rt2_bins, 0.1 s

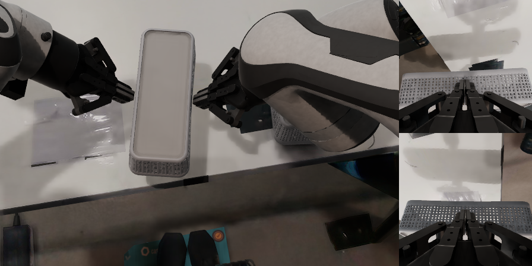R 599 -29 170, 20 65 -74, -98 15 -13, 1. L 615 101 173, 0 -66 -75, 98 -13 12, 1. Camera 170 6 863, 47 -3 -88, -6 -100 0

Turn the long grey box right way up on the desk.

0 128 128 128 128 128 127 254 128 128 128 128 128 128 254
